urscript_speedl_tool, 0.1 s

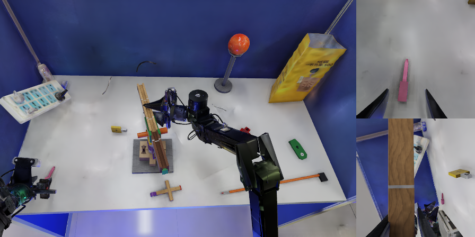R -51 688 482, -98 11 18, 7 97 -25, 26. L -375 797 257, 10 74 67, 99 -6 -8, 43. Camera 853, 7 84 54, 100 -8 0

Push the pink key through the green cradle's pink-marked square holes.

speedl(in_tool([0.000, 0.000, 0.000, 0.00, 0.00, 0.00]), a=5) # right
rq_move(210) # right
speedl(in_tool([-0.069, -0.045, -0.034, 0.03, -0.10, 0.31]), a=5) # left
rq_move(132) # left
